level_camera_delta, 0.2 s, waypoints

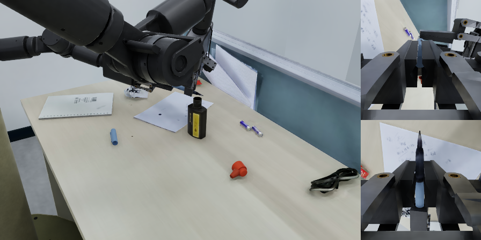R 27 414 902, -9 92 39, -38 33 -87, 8. L -35 413 929, 92 20 -34, 11 -96 -25, 3. Camera 511, 0 50 87, 100 0 0

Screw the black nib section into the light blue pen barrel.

R498500499500500500492 L502500499501500500497
